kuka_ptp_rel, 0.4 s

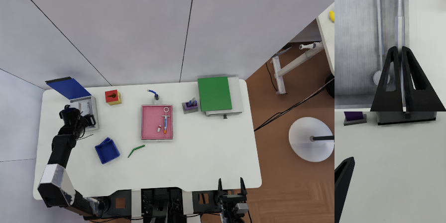R joints 1 -1 0 1 -2 5, 120 -335 110, 100 -3 -3, -3 -100 -7, 97. L joints 1 115 -92 29 4 -5, 468 347 91, 56 7 -82, 12 -99 0, 7. Camera 286 -58 960, 20 0 -98, -5 -100 -1

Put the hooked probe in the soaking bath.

L: PTP_REL {A1 5.03, A2 2.20, A3 1.26, A4 -3.44, A5 -1.82, A6 2.28}
L: GRIP(0.0)
